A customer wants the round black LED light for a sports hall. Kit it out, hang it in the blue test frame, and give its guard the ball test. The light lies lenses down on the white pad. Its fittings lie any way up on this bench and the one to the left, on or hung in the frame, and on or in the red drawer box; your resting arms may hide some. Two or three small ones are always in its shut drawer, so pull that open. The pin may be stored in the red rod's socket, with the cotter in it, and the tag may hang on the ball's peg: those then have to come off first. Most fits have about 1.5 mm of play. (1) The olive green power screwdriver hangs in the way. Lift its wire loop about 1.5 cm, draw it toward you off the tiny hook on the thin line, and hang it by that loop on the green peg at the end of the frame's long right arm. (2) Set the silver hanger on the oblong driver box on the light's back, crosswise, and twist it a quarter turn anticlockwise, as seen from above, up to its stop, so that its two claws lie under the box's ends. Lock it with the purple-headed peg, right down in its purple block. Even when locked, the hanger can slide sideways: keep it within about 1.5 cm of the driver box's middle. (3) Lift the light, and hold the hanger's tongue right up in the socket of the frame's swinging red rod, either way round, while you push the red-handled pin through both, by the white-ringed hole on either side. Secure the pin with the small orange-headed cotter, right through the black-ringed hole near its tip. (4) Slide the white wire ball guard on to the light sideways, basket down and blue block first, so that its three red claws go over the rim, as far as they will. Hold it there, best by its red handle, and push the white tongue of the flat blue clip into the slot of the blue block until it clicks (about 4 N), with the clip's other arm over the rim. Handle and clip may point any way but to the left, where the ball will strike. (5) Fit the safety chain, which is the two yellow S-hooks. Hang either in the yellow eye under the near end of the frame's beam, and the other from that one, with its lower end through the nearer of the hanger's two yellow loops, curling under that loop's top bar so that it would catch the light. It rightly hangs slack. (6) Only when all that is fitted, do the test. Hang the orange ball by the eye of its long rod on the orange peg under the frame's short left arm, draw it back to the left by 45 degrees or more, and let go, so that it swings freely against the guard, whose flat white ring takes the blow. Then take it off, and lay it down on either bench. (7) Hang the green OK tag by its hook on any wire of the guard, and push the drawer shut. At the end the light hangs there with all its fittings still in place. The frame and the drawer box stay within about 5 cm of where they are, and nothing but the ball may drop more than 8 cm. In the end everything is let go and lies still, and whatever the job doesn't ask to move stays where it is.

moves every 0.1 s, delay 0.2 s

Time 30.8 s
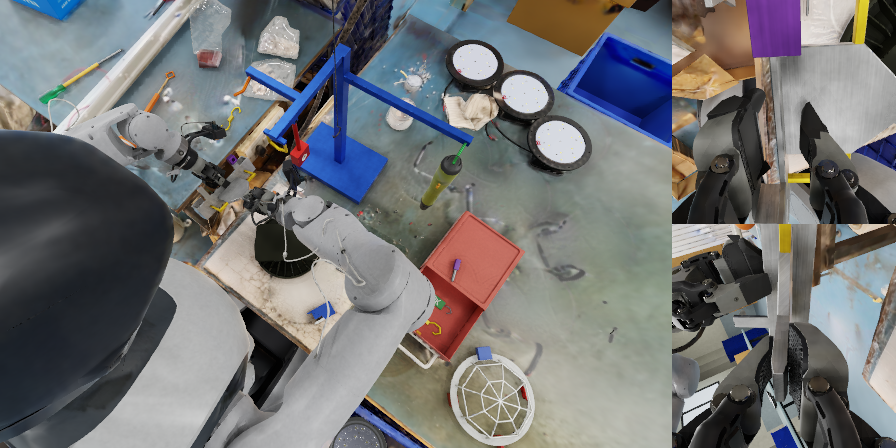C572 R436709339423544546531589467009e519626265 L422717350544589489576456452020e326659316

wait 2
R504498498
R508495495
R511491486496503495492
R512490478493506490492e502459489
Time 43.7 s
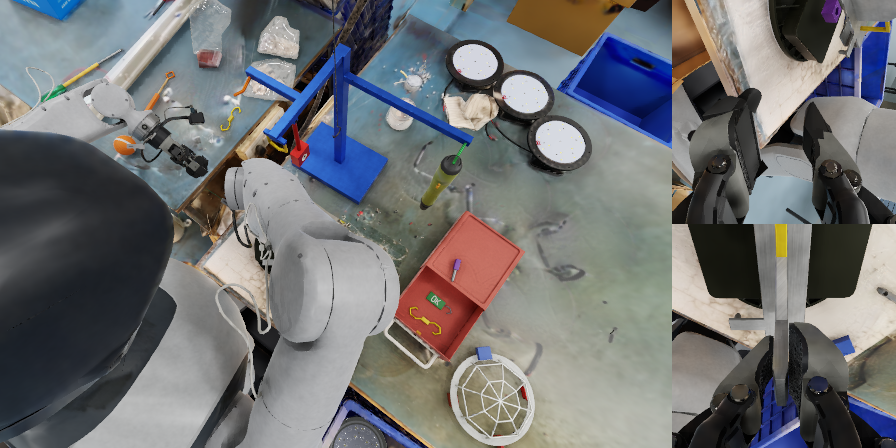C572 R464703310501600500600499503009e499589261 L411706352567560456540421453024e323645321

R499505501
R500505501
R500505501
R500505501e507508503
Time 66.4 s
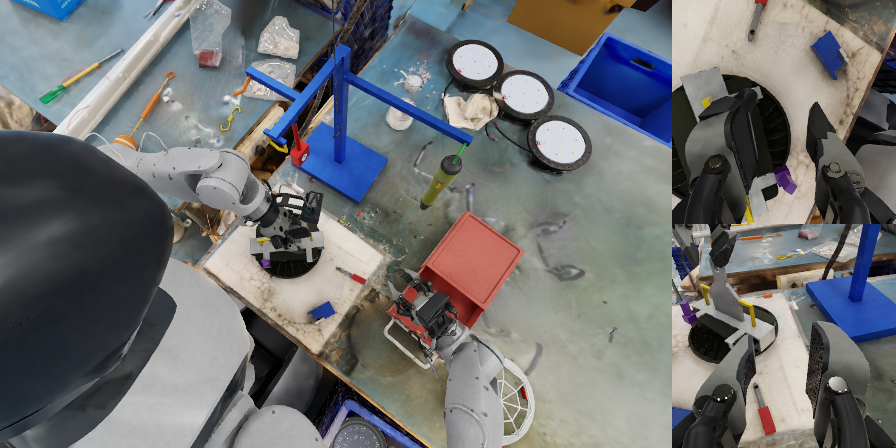C572 R531689282437498577577501563034e540645178 L481698298550581470484474405029e377671335

R505498498 L528550494514515508500
R502499499 L525546495513513507500e545490493
L520537496511511506500e537488495
L516530499509509505500
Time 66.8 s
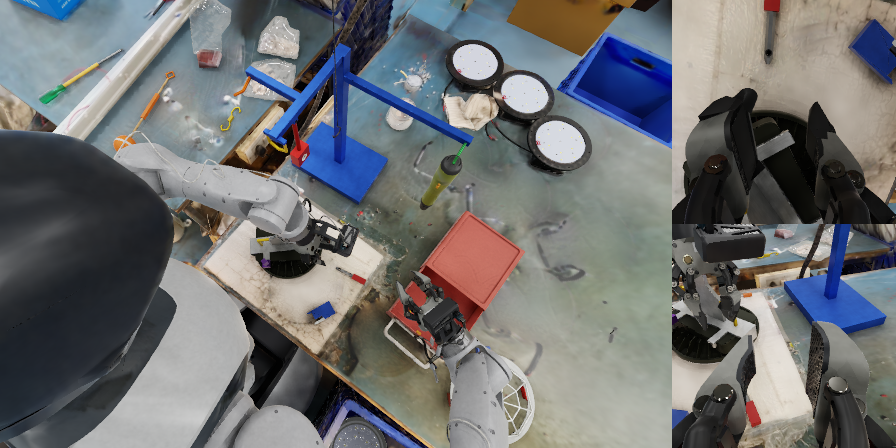C572 R535687281443498582582499557034e539641174 L494717295536591478464492407029e397669334

L511519499506505503500
L507512499503503502500
L504505499
Le503494502
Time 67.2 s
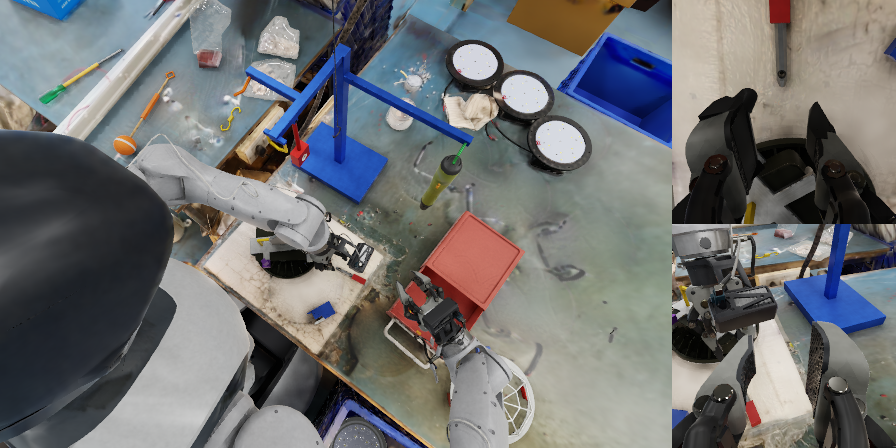C572 R535687281443499582582498557034e539641174 L499728294528595484454499411029e407666332

Le501495503
hold
hold
hold
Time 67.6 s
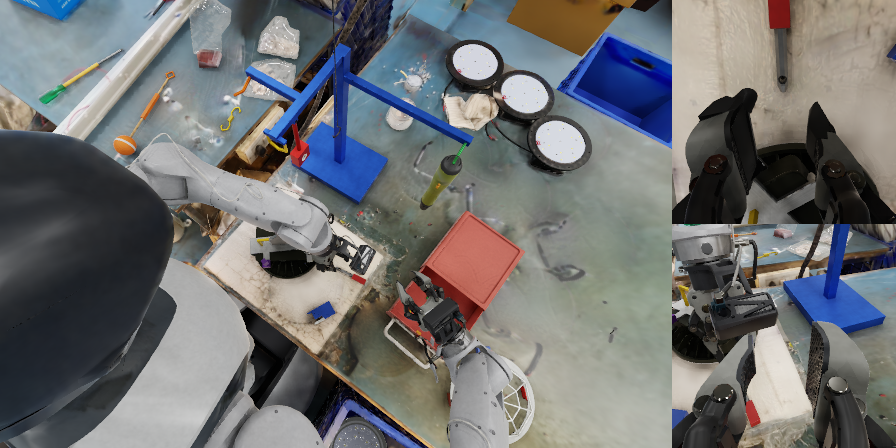C572 R535686281443499582582498557034e539641173 L500729294528595484453499412029e409665331

R497497497497502502500 L501498499503500503500
R494494493494504504500 L502497498505500506500
R485486482488508508500 L504497496502501503500
R478480474483511511500 L502499498e506488504
R470473465478514514500 Le504487506
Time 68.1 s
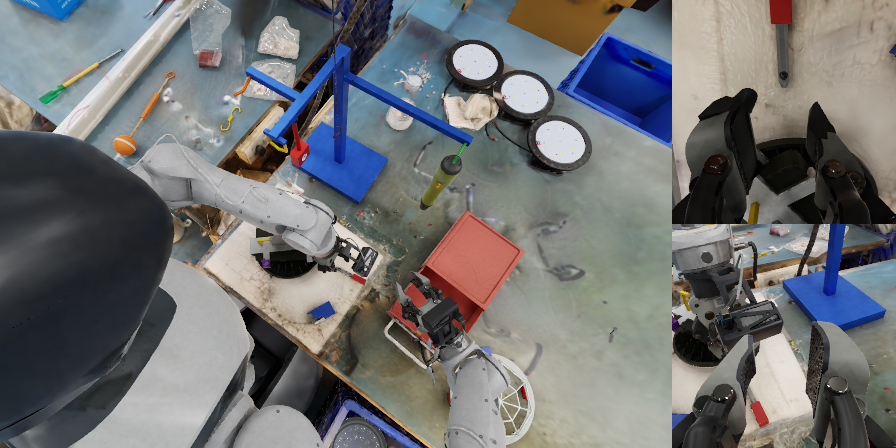C572 R534684280447502585585506553034e536636169 L501728294523597488453500412029e412664331

R466469461475517517500 L500499503
R470478467475513519500 L500500501
R477491475475509521500e468435505
R488508489478502524500e503461522 Le503490504
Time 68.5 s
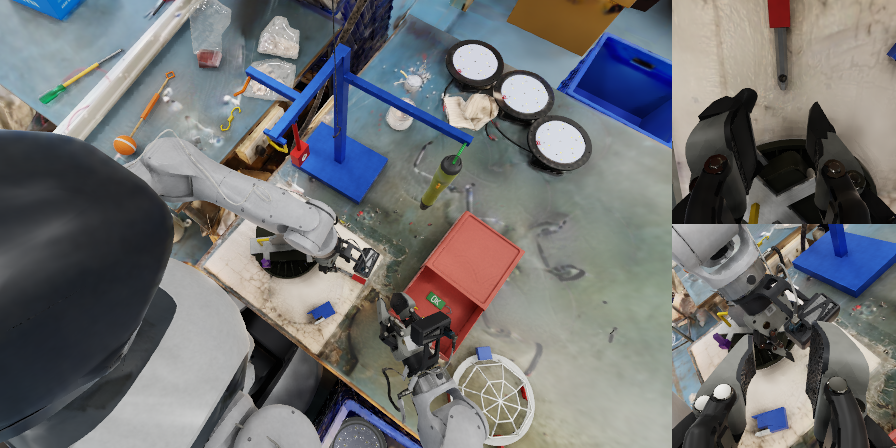C572 R522674268464519591587541526034e521614155 L501728294523597488453500412029e414660332

R495523499480497527500 Le504488505
R507538512485493531500 L500499503
R513549520489490534500 L500500501
R517555520492491533500
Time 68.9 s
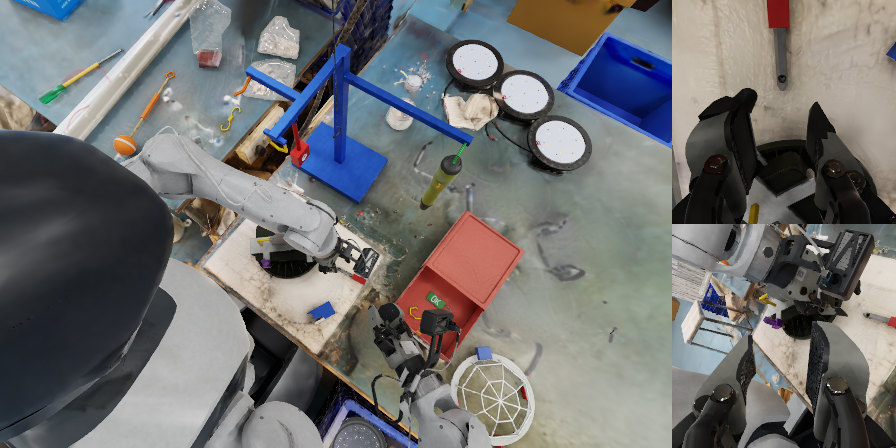C572 R518677264455531584565575507034e522604161 L501728293523597488453500412029e415658332

R518555517494493532500e521620515
R517549506498498526500e504597513 Le503490503
R515541497502503520500e495569512 Le503490503
R513533488502505512500 L500500502
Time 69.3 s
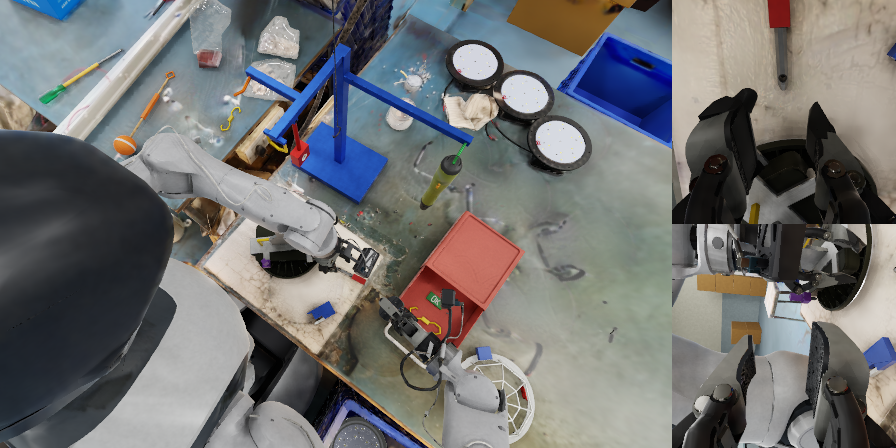C572 R525697269434517573526597501034e536636169 L501728293523597488453500412029e415658333

R509528484502505507500
R506519487501503504500
R503514491500502503500
R501506496
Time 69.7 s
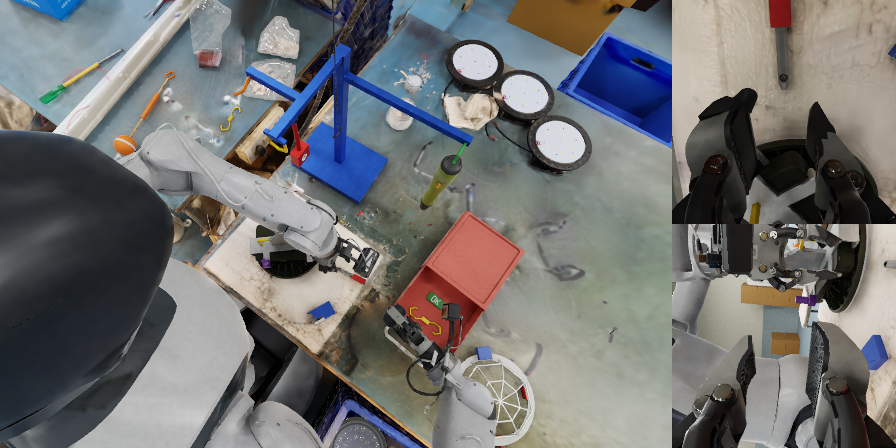C572 R529709264436504577510599504034e535653171 L501728294523597488453500412029e415656333

R500504498 Le502494501
Le502495501
hold
hold
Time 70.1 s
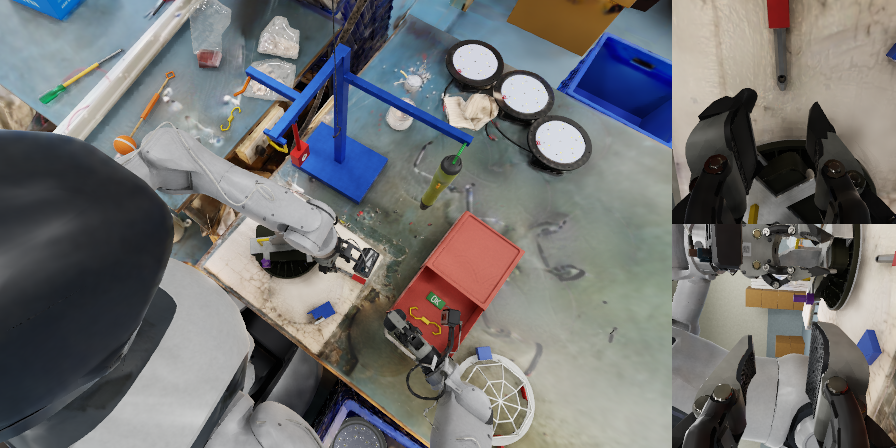C572 R530711263437503577508600504034e534656172 L501728294523597488453500412029e415655334

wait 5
L501505499
L502511498
L504524496
L506533494
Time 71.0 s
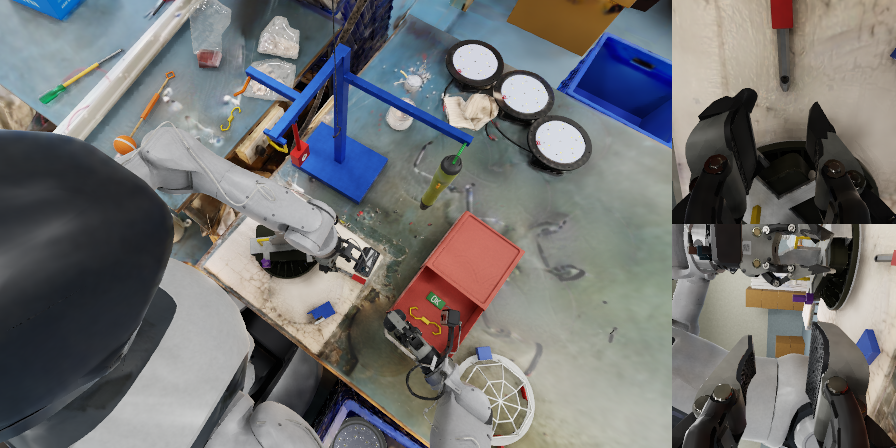C572 R530711263437503578508600504034e534656172 L501729294523597488453500412029e416655333

L505533494
L504528494
L503520496
L502514497
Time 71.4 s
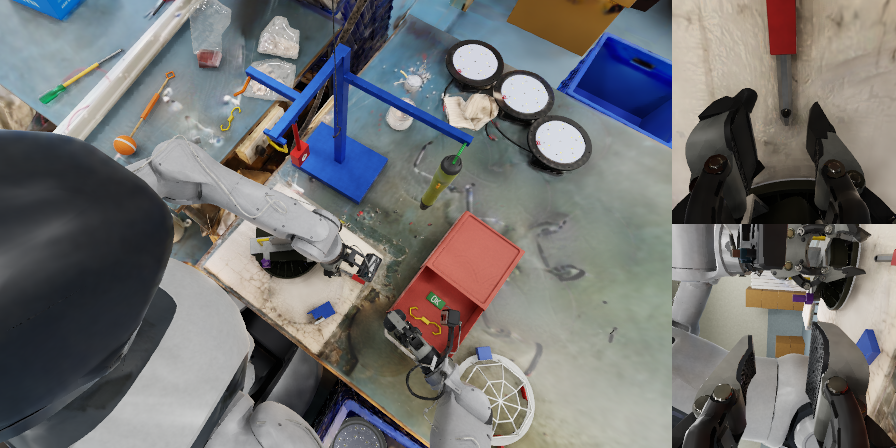C572 R530711263437503578508600504034e534656172 L504741292523596488453501412029e419659329

L501507498500500501472
L499503498500500501472
L499501498500500500484
L499501498500500500492
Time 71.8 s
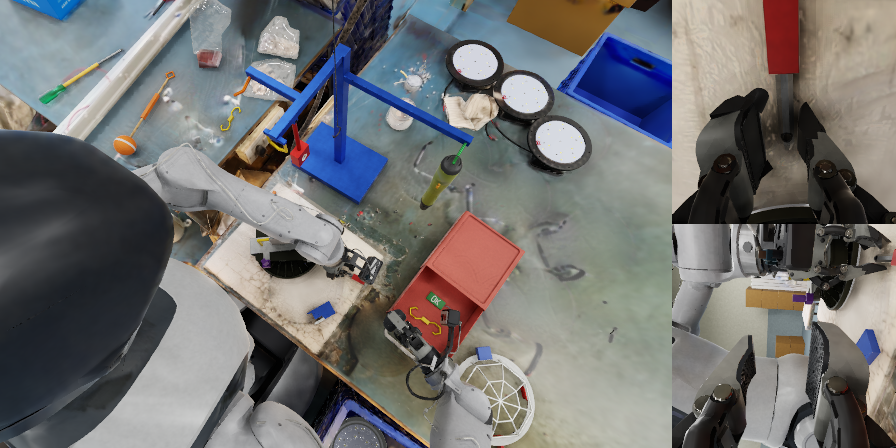C572 R530711263437503578508600504034e534656172 L505745292523597488453500412013e420661326

L499501498499500500492
L499501499499500500492
hold
hold
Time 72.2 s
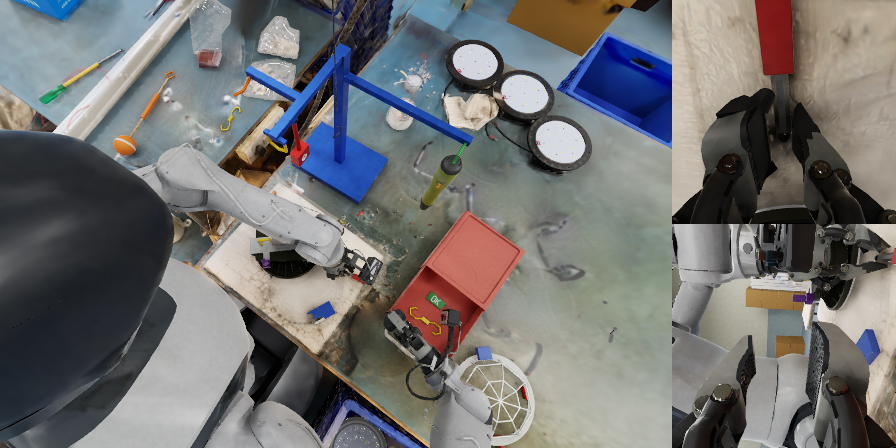C572 R530711263437503578508600504034e534656172 L505745292523597488453500412010e420661326

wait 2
R494500503 L500495500
R489500506 L500489500
R475500512 L495475502501501499492
R465500517 L490463504502502498492
R456499519 L479455507502505497492
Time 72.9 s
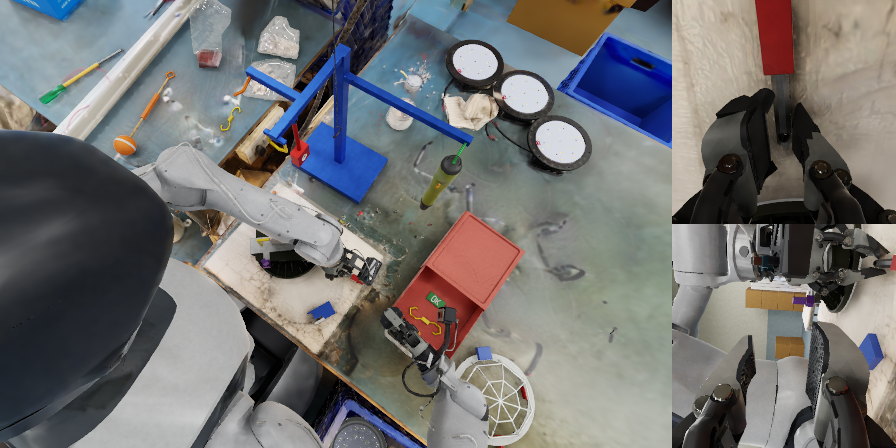C572 R527711265437503578509600504034e534656171 L503743291522597488453499412010e419660328

R455499520e493508495 L471451508503507496492
R461499517e492512495 L471455509503506495492e468484525
R469497515 L475460507502506495492e471485520
R480498510501501501500 L480468506502504497492
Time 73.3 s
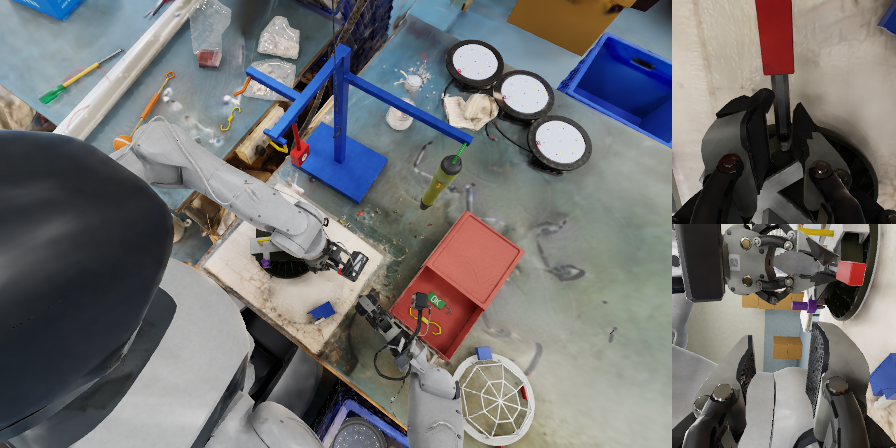C572 R511712273437503577509600503034e533656170 L493726293524596489447504415010e410653338

R487498507 L485473506502503497492
R494500503 L491482503501502498492
R498500501 L495488503
L499493502e499489504
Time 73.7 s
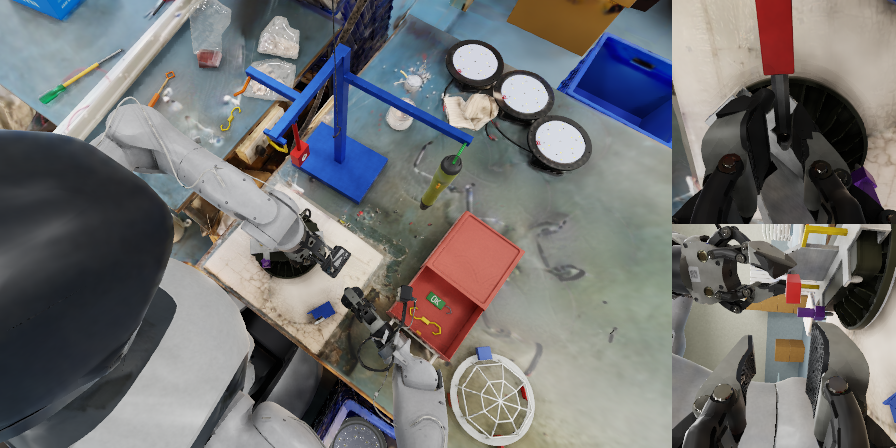C572 R504711277438502578509600504034e531659170 L485715295527596489443507418010e401649343

L501496502e500491503
L501498502
L501498501
L501498501
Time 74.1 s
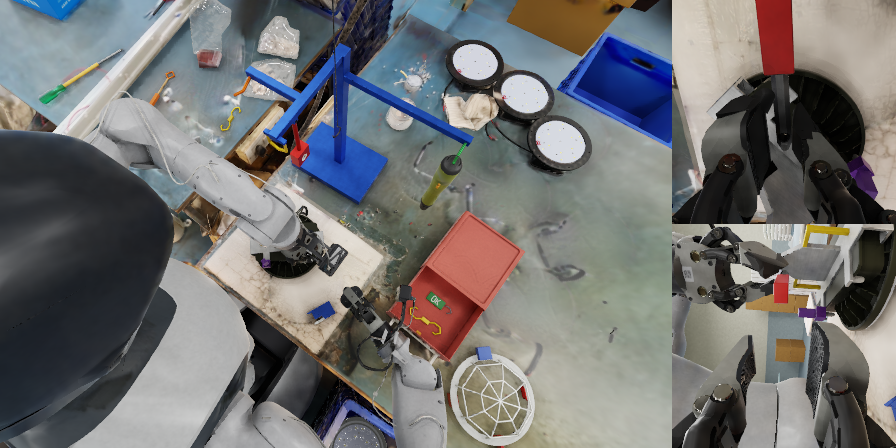C572 R503711277438502578508600505034e531659170 L484713296527596489442507419010e400646345

L501498501
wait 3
R496499505499499500500
R492499510
R485496520499498500500
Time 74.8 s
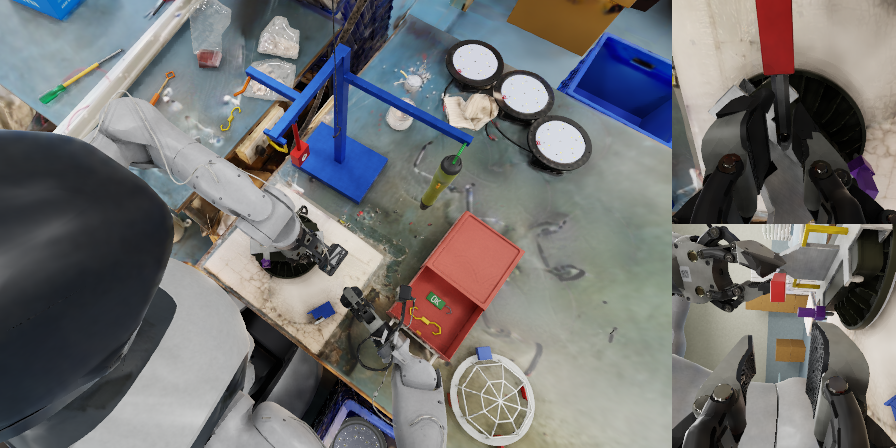C572 R503712277437503578508600503034e531660170 L484713296528596490442508419010e400646345

R479496527497496500500
R478494527499497501500
R481494523
R486498516
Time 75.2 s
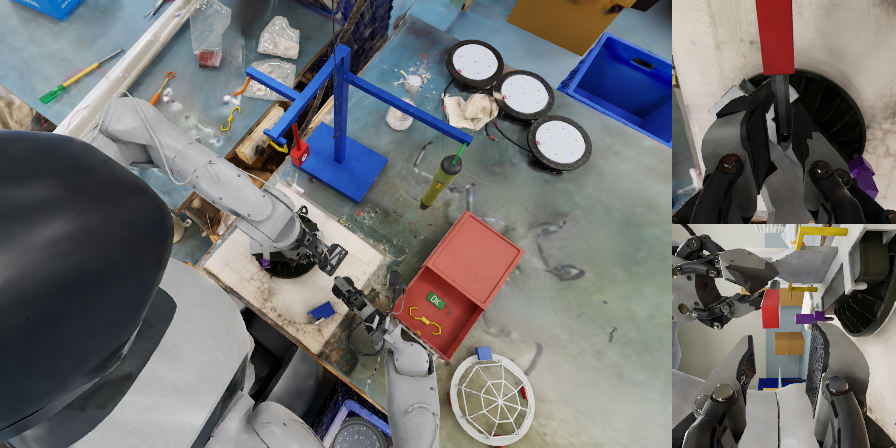C572 R497712285435506576508600499034e530664173 L484713296528596490442508419010e400646345

R490498511
R495499506500500500466
R498498502500500500466
R500499500500500500480
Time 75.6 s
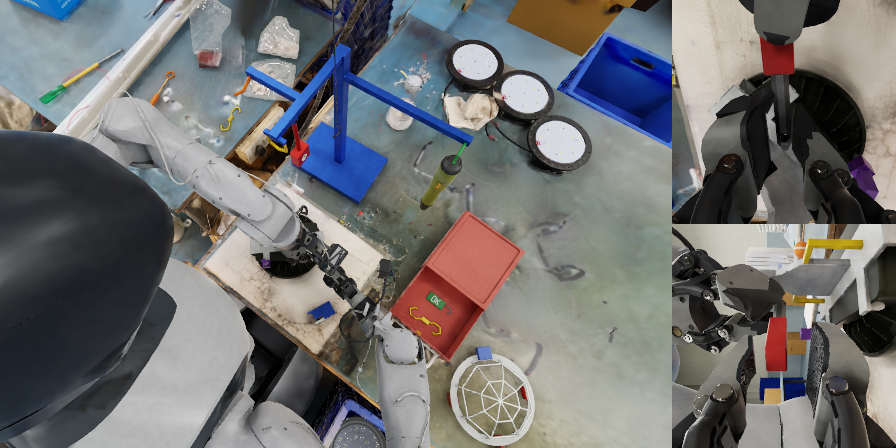C572 R492711291434505575508600499027e529669175 L484713296528596490442508419010e400646345

R500500500500500500488e497503499
R500500500500500500488e497503499
R500500500500500500488
R500500500
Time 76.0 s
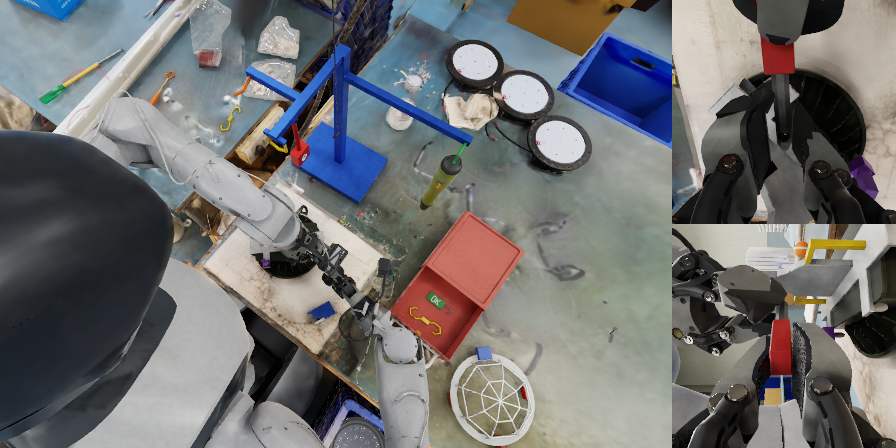C572 R492711291434505575507600499013e528670175 L484713296528596490442508419010e400646345

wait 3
L501500500500501499518
L501500500500501499518
L500500500500500500514
hold
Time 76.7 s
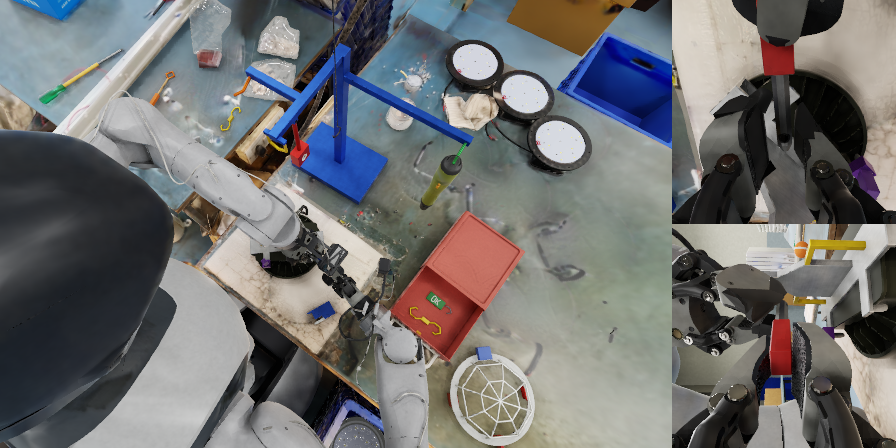C572 R492711291434505575508600499013e528670175 L484713296528595489442508419018e400646345

hold
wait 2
L499497501
L498493501
L496485502
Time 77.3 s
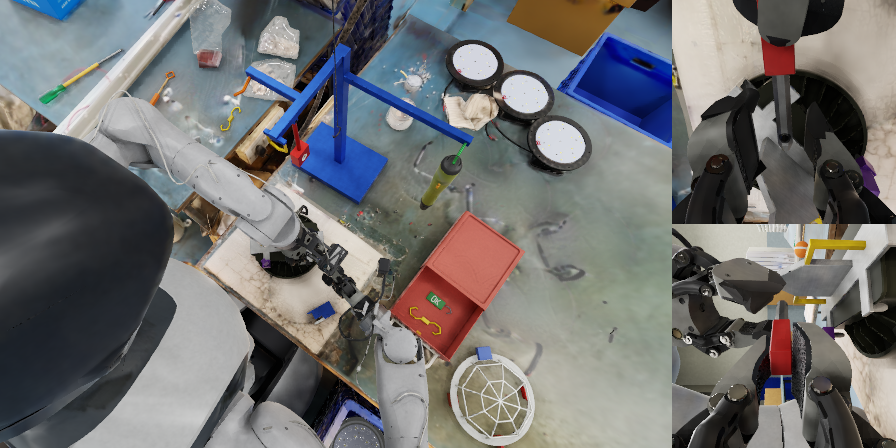C572 R492711291434505575508600499013e528670175 L484713296528595489442508419026e400645345

L494479503
L494477504e495479506
L494478503e496477506
L496485504
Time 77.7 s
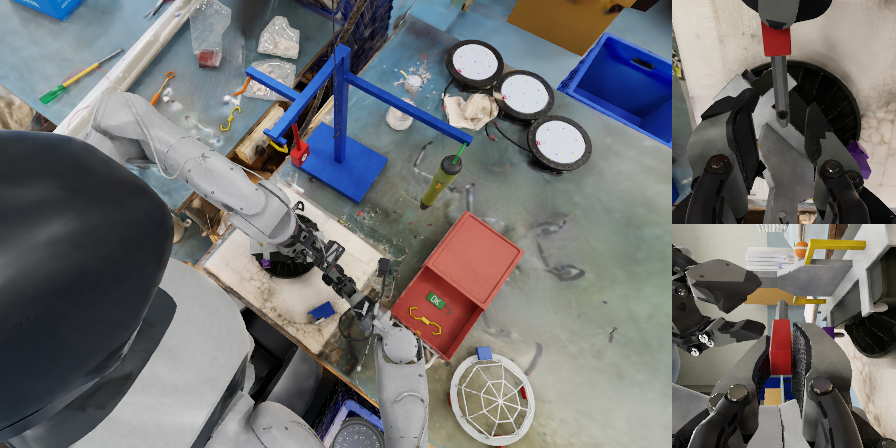C572 R492711291434505575508600499013e528670175 L482706296528595489442508419026e398643346

L497491503
L499495501
L500498500e501493501
Le501494501
